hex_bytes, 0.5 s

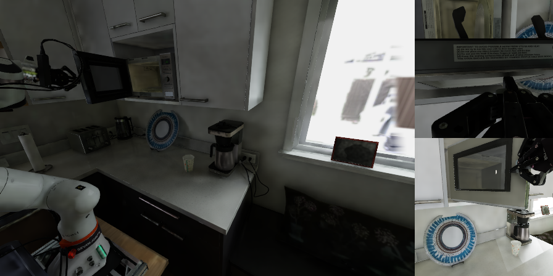R -682 3 896, 58 21 79, -12 98 -17, 0. Camera 648, -1 36 93, 100 2 0

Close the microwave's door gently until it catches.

C68770B447EF7867E3FFF
